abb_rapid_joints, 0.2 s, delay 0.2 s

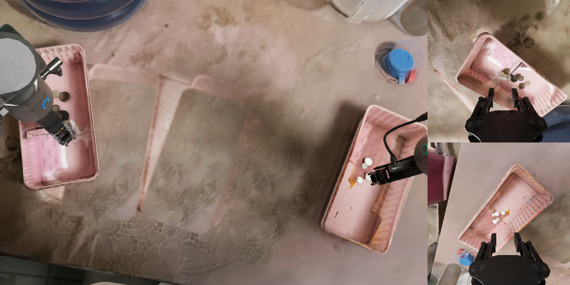R joints 115 71 -124 -122 -29 -63 58, 295 -277 123, 0 0 -100, -43 90 0, 33. L joints -106 65 121 -124 37 -62 -54, 282 236 93, 0 0 -100, 57 82 0, 32. Camera 145 25 847, 20 -4 -98, 16 -98 8
T_ROB_R: MoveAbsJ [114.7,70.9,-124.5,-122.5,-28.9,-63.1,57.5], vmax, fine, tool0;
T_ROB_R: g_MoveTo 33.0;
T_ROB_L: MoveAbsJ [-105.6,65.5,120.8,-124.4,37.0,-62.0,-54.1], vmax, fine, tool0;
T_ROB_L: g_MoveTo 32.1;

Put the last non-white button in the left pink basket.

T_ROB_L: MoveAbsJ [-112.1,66.1,121.7,-125.4,29.5,-64.3,-58.2], vmax, fine, tool0;
T_ROB_L: g_MoveTo 33.1;
